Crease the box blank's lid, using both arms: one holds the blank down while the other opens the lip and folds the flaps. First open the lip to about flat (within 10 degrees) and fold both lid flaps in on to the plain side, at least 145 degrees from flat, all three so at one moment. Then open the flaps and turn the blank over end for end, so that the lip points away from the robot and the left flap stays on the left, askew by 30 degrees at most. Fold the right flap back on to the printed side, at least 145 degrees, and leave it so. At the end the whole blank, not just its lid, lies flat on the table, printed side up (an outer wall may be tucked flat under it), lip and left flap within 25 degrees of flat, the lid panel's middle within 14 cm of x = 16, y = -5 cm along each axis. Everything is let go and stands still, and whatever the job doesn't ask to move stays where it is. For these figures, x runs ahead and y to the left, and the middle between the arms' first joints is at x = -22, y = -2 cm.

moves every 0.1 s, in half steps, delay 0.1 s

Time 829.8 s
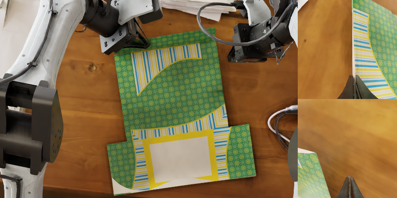C579 R544727313454588491587547513000 L503720318567572481515462409002

hold
hold
hold
R486500499
R470504495
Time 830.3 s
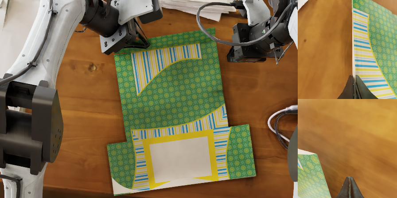C579 R544727313454588491587547512000 L503720318567572481515462409002

R462498494
R462488498
R475464507506502499500
R485448508508502497500
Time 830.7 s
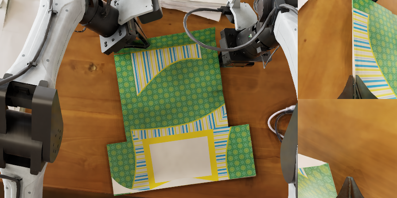C579 R538729311454588488587547512000 L503720318567572481515462409002

R489434509509502493500
R487424509509500489500 L504498502
R483428506509500487500 L506498501
R484438502510500485500 L504498500
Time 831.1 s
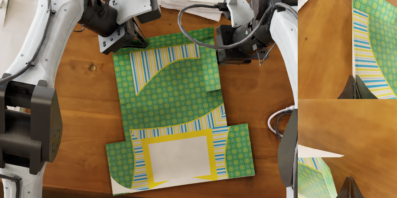C579 R536725312456589489588545512000 L502720318567572481515462409002

R490456499508500485500
R496466502506502485500
R503472506507502489500
R507470509507502491500
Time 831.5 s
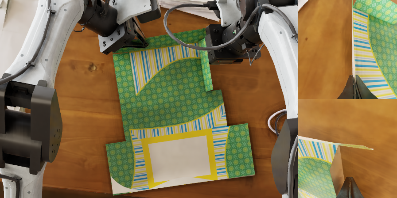C579 R532722310460591489590541513000 L502720318567572482515462409002

R509470509509502493500
R509470509509502495500
R509470509509500495500
R509470509509500495500
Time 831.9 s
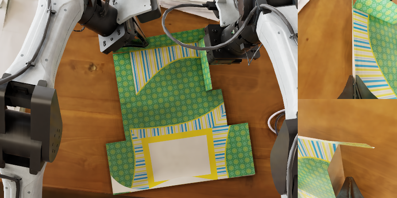C579 R532722310461592489591540512000 L502720318567572482515463408002

R507472509509500495500
R505480507506500497500
R504492502
hold
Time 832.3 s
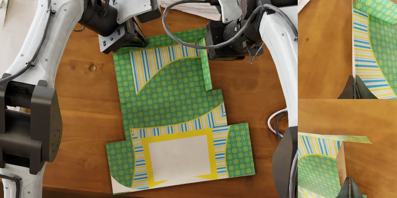C579 R533718312463593493592538513000 L502720318567572482515463408002

R500506500
R500506500
R500506500
R498506500
R498506500
R498506502
R498506502
R500506500
R500504502
R498504500
R498504500
R500506500
R500504500
R500504500
R500504500
R488504499498500496500
R476502497501500490500
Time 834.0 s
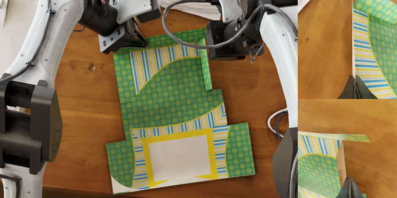C579 R533717312464593493592537513000 L502720318567572482515463408002

R468504497502500484500
R466504496502500480500
R480502500504502484500
R492506503503504486500
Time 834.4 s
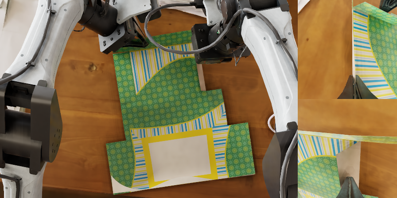C579 R527718310469595493594532515000 L502720318567572482515463408002

R498512504503504488500
R498514502501504488500
R496512500501502490500
R496516498501502490500
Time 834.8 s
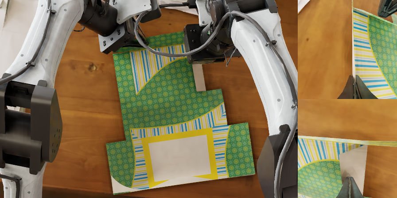C579 R525718311474596494595527515000 L502720318567572482515463408002

R498522500501502490500
R500526498499502488500
R502526496499502490500
R505524494497502492500
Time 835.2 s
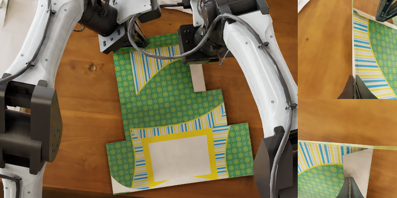C579 R524719311477597496596524515000 L502720318567572482515463408002

R507520495497502494500
R509516495496500496500
R507514495
R507514495
